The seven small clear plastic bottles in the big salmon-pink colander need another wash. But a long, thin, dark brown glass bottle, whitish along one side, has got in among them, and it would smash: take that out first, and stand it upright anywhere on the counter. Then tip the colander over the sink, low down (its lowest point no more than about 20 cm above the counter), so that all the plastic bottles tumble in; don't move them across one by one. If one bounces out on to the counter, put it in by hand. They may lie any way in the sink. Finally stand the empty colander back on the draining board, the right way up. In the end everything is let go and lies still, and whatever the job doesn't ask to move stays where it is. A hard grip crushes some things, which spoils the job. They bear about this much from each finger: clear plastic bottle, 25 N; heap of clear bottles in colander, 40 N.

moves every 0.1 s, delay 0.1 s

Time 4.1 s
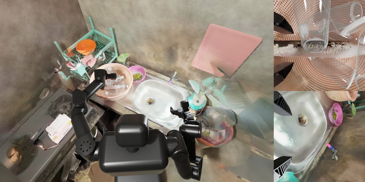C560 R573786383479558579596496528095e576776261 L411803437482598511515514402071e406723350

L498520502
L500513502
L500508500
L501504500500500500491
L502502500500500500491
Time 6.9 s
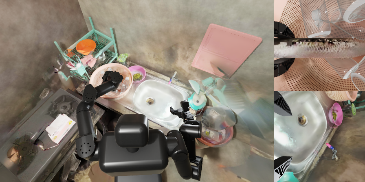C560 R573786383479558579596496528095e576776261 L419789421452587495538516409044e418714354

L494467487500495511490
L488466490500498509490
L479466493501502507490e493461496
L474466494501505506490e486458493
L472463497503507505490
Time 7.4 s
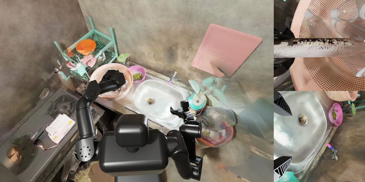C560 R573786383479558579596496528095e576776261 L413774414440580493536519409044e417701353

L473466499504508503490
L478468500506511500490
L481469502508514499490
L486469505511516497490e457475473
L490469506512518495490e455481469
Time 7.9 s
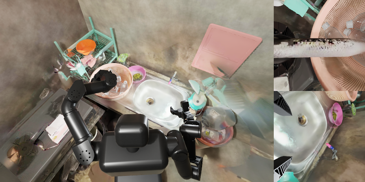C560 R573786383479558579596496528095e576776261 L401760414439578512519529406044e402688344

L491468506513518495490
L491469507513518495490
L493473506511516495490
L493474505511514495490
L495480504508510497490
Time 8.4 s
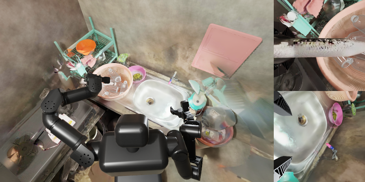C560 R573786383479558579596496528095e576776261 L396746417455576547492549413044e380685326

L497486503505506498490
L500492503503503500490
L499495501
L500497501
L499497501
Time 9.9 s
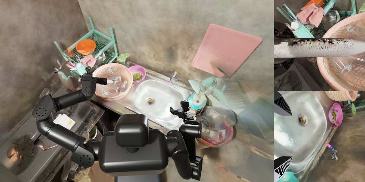C560 R573786383479558579596496528095e576776261 L397743418461572557487557419044e373689319

L548513486513511489490
L556517481514513487490
L557518480514513486490
L558518480514514486490
L557520479514514486490
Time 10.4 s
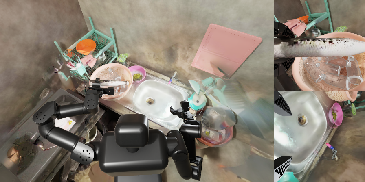C560 R573786383479558579596496528095e576776261 L424748413490556582487581443044e369704318

L556521478511513486490
L555523478509513486490
L554523479506513484490e501547493
L554524477503513484490e502544490
L551525477499512484490
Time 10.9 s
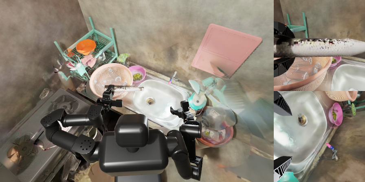C560 R573786383479558579596496528095e576776261 L449756406519539590497592461044e369723317

L552525477496513483490
L550524478494513482490
L547524479491513483490
L546525477489513483490
L546523477489513482490
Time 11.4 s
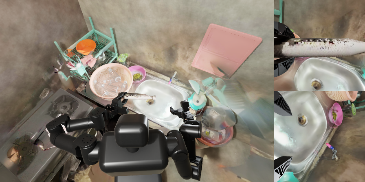C560 R573786383479558579596496528095e576776261 L478768394554535577516585450044e371738313

L547525475488513482490
L546524474487512483490e513529496
L546524471486511482490e516532496
L547523468486511481490
L546523467485510482490
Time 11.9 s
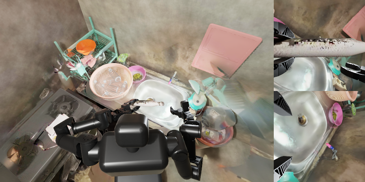C560 R573786383479558579596496528095e576776261 L503779382579526556529565430044e378750312

L546524465484510482490
L547523463484509481490
L547523462484509482490e535539489
L547523461484509482490e539540485
L546521462484509481490
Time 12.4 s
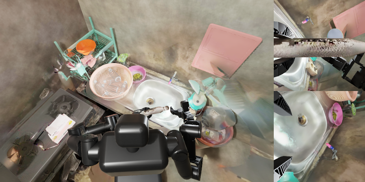C560 R573786383479558579596496528095e576776261 L525790367591511539532538413044e392765311

L545521464484509481490
L546523462484509482490
L538524467486507485490
L531524473488506488490
L517523484493503493490
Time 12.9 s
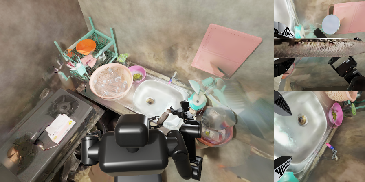C560 R573786383479558579596496528095e576776261 L549801351596488524525504403044e417780305

L507522492497501497490
L502515496
L501508497
L501500498
L501497498
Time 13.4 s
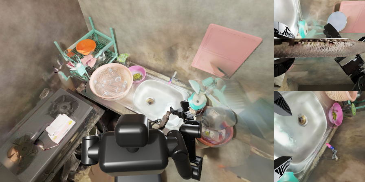C560 R573786383479558579596496528095e576776261 L550809350596487524524502403044e427783303

L501495498
L500495498
L500495498
L500495497
L501496498
L500498499
hold
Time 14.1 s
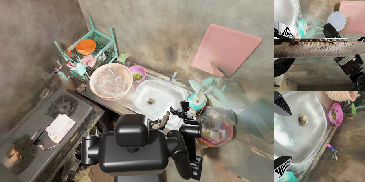C560 R573786383479558579596496528095e576776261 L551808349596486524524501403044e427783303

hold
hold
L499502499
L499505497
L498507496
L498506497
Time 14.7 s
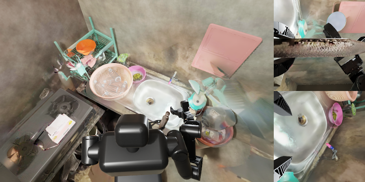C560 R573786383479558579596496528095e576776261 L550809349596485524524501403044e428783302

L499507497500500499490
L499507497
L499509497
L499509499
L500508499
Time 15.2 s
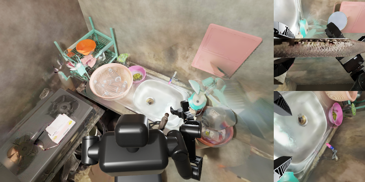C560 R573786383479558579596496528095e576776261 L550813347596484524524501403044e431784301

L500507500
L500507500
L500508500
L500508500
L499508501
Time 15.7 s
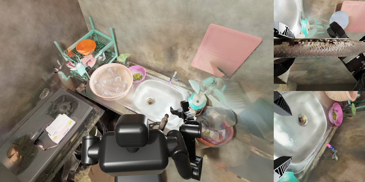C560 R573786383479558579596496528095e576776261 L550815347596484524524501403044e434784301

L499509501
L499510501
L499512500
L500500500500500500490
hold
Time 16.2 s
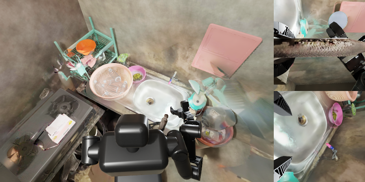C560 R573786383479558579596496528095e576776261 L550816347595482524524501403044e438784301

hold
hold
hold
L500502499500500500540
L500502499500500500540
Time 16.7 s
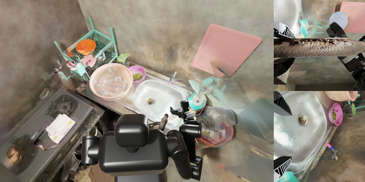C560 R573786383479558579596496528095e576776261 L550815347595482524524501403047e437784301

L500503500500500500534
L499503500500500501517
L500501500500500500506
hold
hold
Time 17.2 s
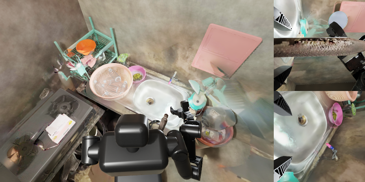C560 R573786383479558579596496528095e576776261 L550816347595481523524501403085e437784301

hold
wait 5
L493499499
L486498498
L469497496
L458494493499499500500
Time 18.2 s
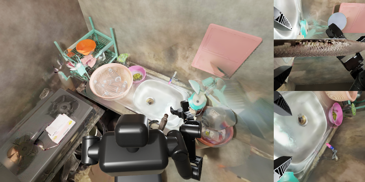C560 R573786383479558579596496528095e576776261 L545815347595481524524502403085e432784300

L451492500496495500500
L451489506494493500500
L449486518491489499500
L448485529488485499500
L448484532488483499500e457485479
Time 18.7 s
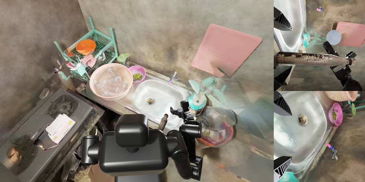C560 R573786383479558579596496528095e576776261 L517811353589485542541488410085e405779293

L448483533488483499500e461483479
L447483532488483499500
L447481530489484499500
L447479527490485500500
L447477526490486500500
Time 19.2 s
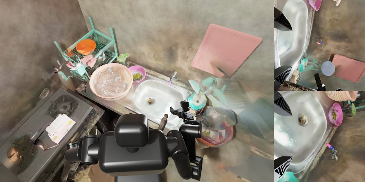C560 R573786383479558579596496528095e576776261 L488803369571496570566470431085e385768285

L447474524491487500500
L448473522492487500500e469466491
L447472519493488501500e471463491
L446471517493489501500
L446470518494489501500
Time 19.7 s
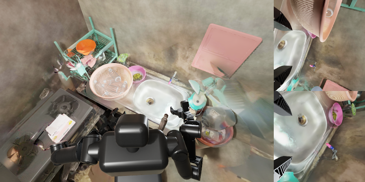C560 R573786383479558579596496528095e576776261 L458790379553509585580461454085e370749282

L447469518494489501500
L447471518493489501500
L448470518494489502500
L451473522493488501500
L453475526492487501500
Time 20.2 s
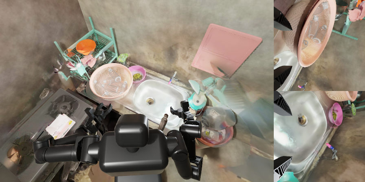C560 R573786383479558579596496528095e576776261 L429778389532522592588457479085e360725283

L457479531492485501493
L461482535491484500493
L467486540489482499483
L469488544489481500486
L474491546490482499480
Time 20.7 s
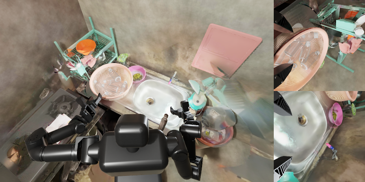C560 R573786383479558579596496528095e576776261 L407773405503543590588456518071e360720287

L476492547490482499486
L481493540492485499486e519553525
L485492533495488499491e520543525
L488497521496491499493
L494497514498495499500
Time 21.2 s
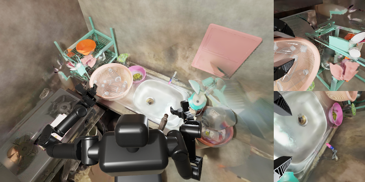C560 R573786383479558579596496528095e576776261 L397773422482556581579459546052e366739296

L497497507
L499499502
hold
hold
L498507502
L496513505
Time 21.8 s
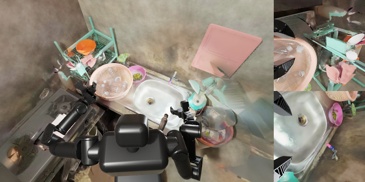C560 R573786383479558579596496528095e576776261 L396772424481556581578459547051e368742299

L493524509498500501500
L492531512
L494529512
L497526510
L499520508
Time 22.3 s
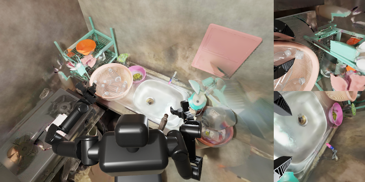C560 R573786383479558579596496528095e576776261 L393785430480557580578460548051e370746301

L499516506
L499510504
L500507503
L501503501500500500460
L501502500500500500460
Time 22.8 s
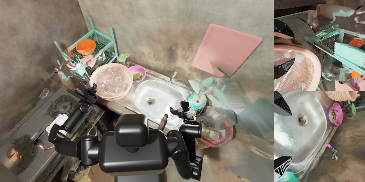C560 R573786383479558579596496528095e576776261 L392789432480557580578460548042e372749303

L501501500500500500460
L501501500500500500476
L499501499500500500486
L500500500500500500489
L500500500500500501489
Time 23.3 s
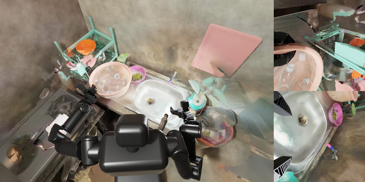C560 R573786383479558579596496528095e576776261 L392789432480557580578459548012e373749303

L500501499500500501489
hold
hold
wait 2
L501498497
L503496494500499500490
